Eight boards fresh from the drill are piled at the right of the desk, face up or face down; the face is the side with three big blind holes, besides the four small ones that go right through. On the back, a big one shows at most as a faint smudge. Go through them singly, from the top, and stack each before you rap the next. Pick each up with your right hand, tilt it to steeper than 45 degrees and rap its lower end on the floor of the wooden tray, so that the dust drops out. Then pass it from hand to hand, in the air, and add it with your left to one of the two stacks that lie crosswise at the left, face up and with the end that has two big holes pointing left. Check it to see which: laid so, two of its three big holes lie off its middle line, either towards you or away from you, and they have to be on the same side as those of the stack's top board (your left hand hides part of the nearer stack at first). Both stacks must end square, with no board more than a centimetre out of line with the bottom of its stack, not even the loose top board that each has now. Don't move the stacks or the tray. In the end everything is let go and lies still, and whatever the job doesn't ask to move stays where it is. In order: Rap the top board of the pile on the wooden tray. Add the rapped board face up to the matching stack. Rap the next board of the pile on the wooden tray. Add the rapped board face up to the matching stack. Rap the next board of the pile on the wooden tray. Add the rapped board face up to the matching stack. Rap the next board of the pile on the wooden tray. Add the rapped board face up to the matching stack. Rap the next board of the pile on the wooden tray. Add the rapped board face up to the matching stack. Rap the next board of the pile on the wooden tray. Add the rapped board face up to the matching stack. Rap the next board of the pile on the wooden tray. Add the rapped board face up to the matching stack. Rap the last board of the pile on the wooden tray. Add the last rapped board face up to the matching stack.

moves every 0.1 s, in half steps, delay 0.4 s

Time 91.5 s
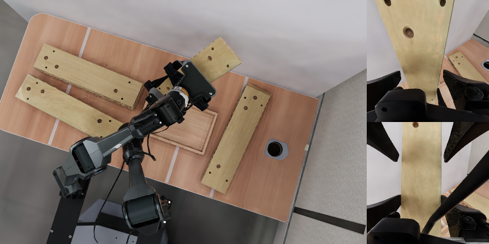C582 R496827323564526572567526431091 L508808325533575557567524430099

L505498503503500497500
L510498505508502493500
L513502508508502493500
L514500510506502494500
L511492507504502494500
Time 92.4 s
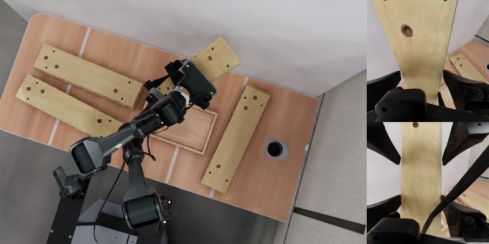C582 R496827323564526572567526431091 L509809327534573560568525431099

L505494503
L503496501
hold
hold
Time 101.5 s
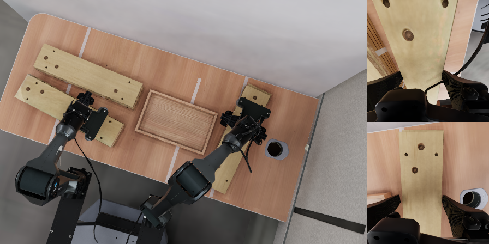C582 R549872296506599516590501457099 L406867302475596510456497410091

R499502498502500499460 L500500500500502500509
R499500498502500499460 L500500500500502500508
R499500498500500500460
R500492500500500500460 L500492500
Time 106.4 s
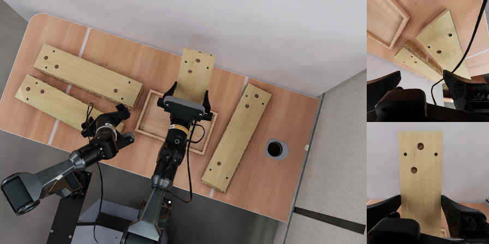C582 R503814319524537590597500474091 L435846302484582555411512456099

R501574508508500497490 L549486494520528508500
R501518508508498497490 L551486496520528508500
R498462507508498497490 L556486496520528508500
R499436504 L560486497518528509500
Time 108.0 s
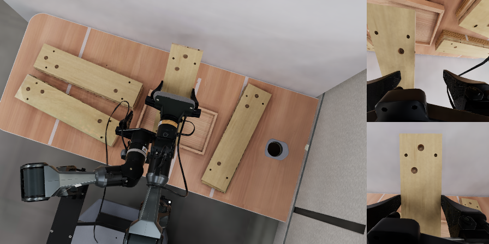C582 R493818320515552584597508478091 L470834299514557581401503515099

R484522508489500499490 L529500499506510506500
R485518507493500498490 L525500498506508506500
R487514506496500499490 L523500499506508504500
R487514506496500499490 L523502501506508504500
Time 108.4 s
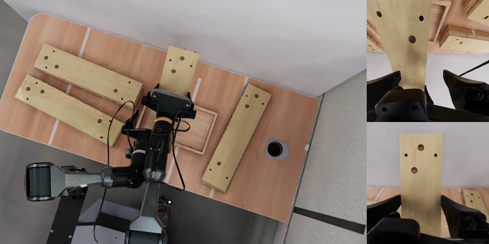C582 R490824318515561577597508475091 L474834299516554582402500519099

R487516504494500500490 L522502501506506504500
R485516505493500498490 L522502501506506504500
R490510508 L517502501506506504500
R493506511 L515500499503506503500
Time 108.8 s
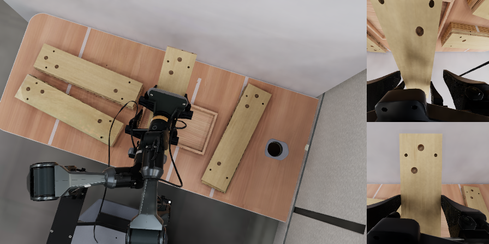C582 R488826318516565574596506473091 L477834300517553583402498521099

R496502512 L512500498503506503500
R496502512 L510500499503504503500
R495500510 L509502497
R497502509 L509502497
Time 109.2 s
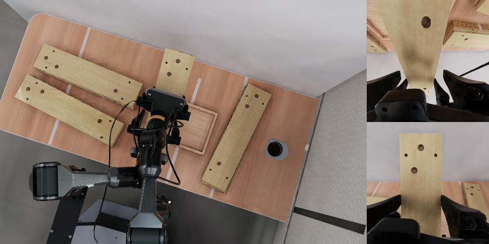C582 R487828317517568571596505472091 L478834300517552584402496522099

R497500509 L506502498
R496498508
R498496507
R497496505
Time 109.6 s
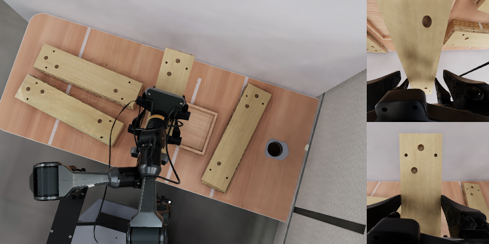C582 R486829317517569571596505472091 L479834300517552584403495523099

hold
hold
hold
hold
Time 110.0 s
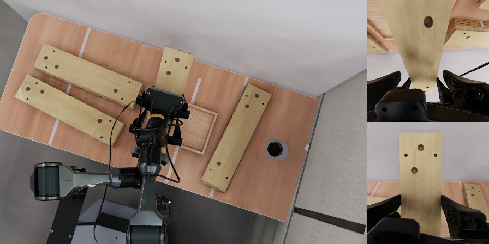C582 R486829318517568571596504473091 L480834300518551584403495524099

L499506504
L500510506502502499500
L499514509
L499518511
L499520511
L499516511
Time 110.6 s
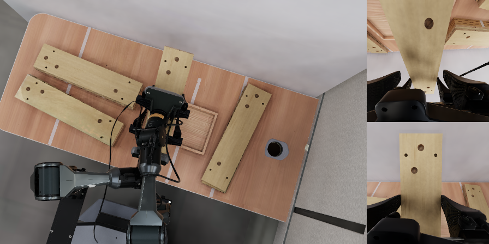C582 R486829318517568572596505473091 L480834300518551584403494524099

L497518511
L497518511
L497518509
L497518509
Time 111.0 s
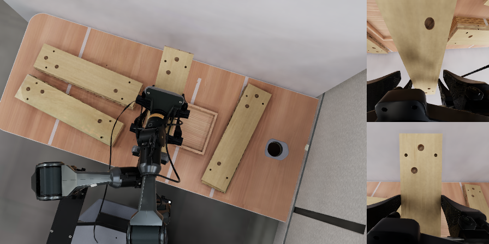C582 R486829318517568572596505473091 L481835301519550584403494525099

L497518511
L497516509
L496512508
L497510505
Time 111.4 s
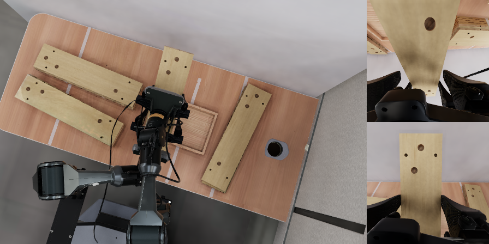C582 R486829318517568572596505473091 L481837302519550584403494525099

L495508504
L495508504
L495508504
L497506503
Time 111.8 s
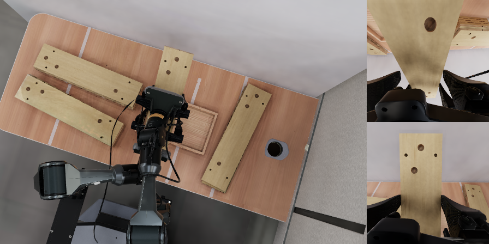C582 R486829318517568572596505473091 L481838303519550584403494525099

hold
hold
hold
hold
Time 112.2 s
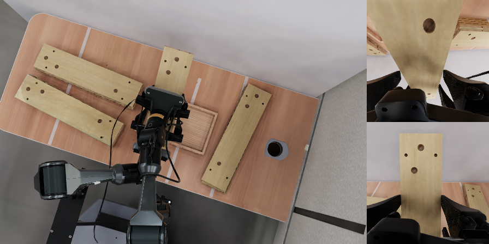C582 R486829318517568572596505473091 L481839303519550584403494525099

L500500500500500500460
L500500500500500500460
L500500500500500500460
L500500500500500500460
R502500499500500500514 L500500500500500500460
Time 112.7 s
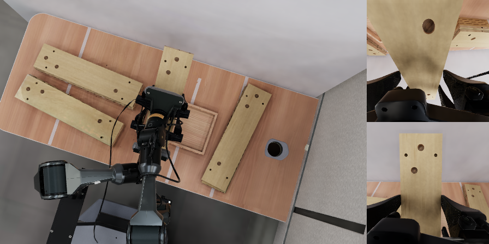C582 R486829318517568572596505473091 L480839304519551584403494525095

R502500499500500500509
R501496497500500500508
R499496492 L500494500
R499490484 L498490501
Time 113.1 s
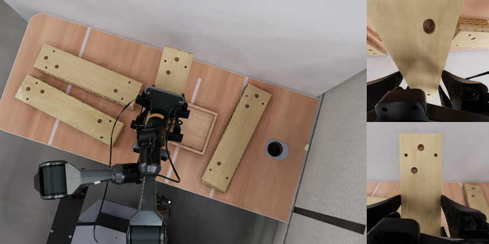C582 R486829318517568572596505473091 L480839304519551584403494525091

R499482477 L498492501
R509488476492504501500 L487498506498490494490
R520498479488506502500 L474504511494480494490
R536512482482510504500 L458512518489468491490
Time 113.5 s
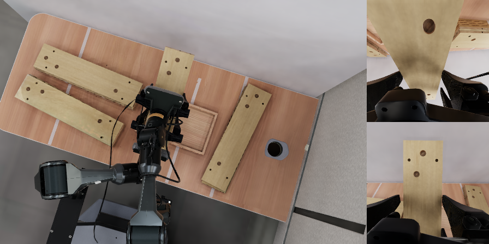C582 R486827319517567573596505473098 L480841303519551584404494526091

R551522483478512505500 L444518523486462490490
R563534487475514506500 L439522525484456489490
R568544490473514507500 L437524525484454489490
R574552488471512508500 L433522526482452489490
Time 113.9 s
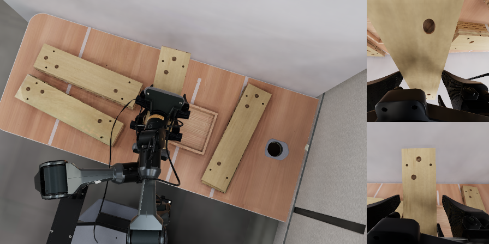C582 R487824317517567572596504473098 L478842304516553583402496521091

R576556488469510508500 L434522528482452489490
R577560485470508510500 L437516531484454490490
R575564484470508510500 L439512533484456490490
R551552483477506508500 L458508525489466493490
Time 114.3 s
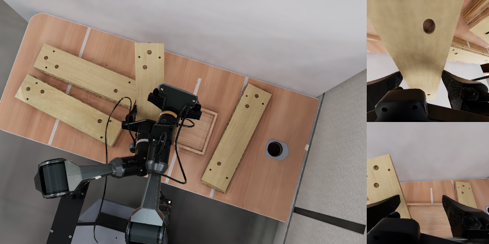C582 R497826317521574564594504465098 L468846308500560580400502498091

R548554480478504509500 L459506528489468493490
R554556478478504509500 L458506533489468491490
R548552480480504509500 L461504530489472493490
R549556475478502509500 L458504533487472492490
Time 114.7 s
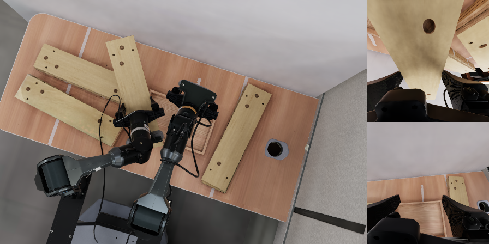C582 R510833316522582553592501460098 L458849313484568572404506472091

R552560472478502511500 L457506535487470492490
R548556474478502511500 L463504533487472492490
R549558469479502513500 L459508535487472492490
R551560468479502513500 L453510537486470490490
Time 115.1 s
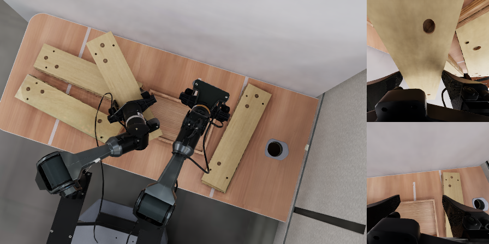C582 R519840314521586545591499458098 L450850317475572564411509455091

R542554469481502513500 L458510531487474492490
R544558467481502513500 L454514532486472490490
R545560464481502513500 L448518534486470490490
R537552467483502512500 L459516528487474492490
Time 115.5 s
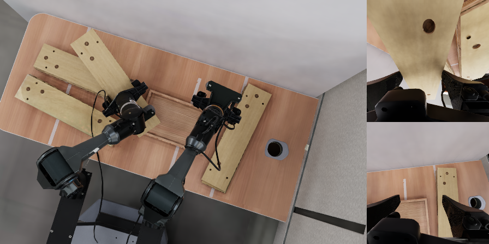C582 R529848312519591537590499457098 L443851323468578554421509440091

R539554464484502514500 L454522528486472490490
R537552465484502514500 L454524526486472490490
R529546467485502513500 L461522521489476491490
R523542467487500513500 L464520518489478493490
